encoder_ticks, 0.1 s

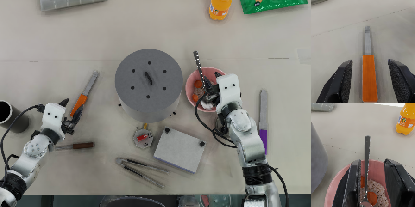R joints -39 -39 14 5 46 31 6, 423 -131 114, 85 41 -33, 43 -90 2, 26. L joints -10 78 -36 0 -70 -13 -2, 328 235 54, 87 -29 -40, -32 -95 -1, 39. Camera 93 -16 923, 29 3 -96, 10 -99 0
1603,1601,2206,2104,2568,2404,2119,26,1929,2939,1634,2051,1250,1898,2022,39

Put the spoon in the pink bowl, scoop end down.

1631,1577,2179,2044,2602,2436,2108,26,1929,2939,1634,2051,1250,1898,2022,40
